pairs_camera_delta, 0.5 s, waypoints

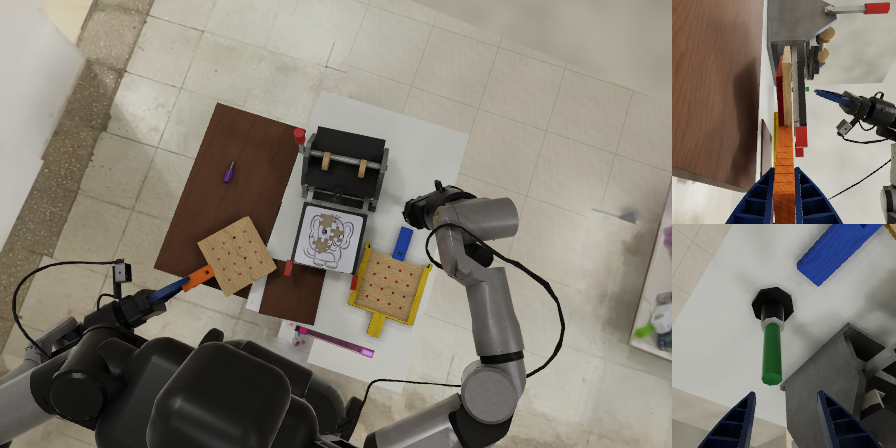R 178 -49 1136, -13 -13 98, -93 37 -8, 40. L -335 132 1200, 87 -49 9, 0 -18 -98, 12. Camera 1245, 0 -18 -98

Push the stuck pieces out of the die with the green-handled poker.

R: position x=+6 y=-9 z=+7 rotation rx=+0.9 ry=+0.1 rz=-1.8 grip=+1 | L: position x=+1 y=+2 z=+7 rotation rx=+0.1 ry=+0.2 rz=+0.1 grip=-12
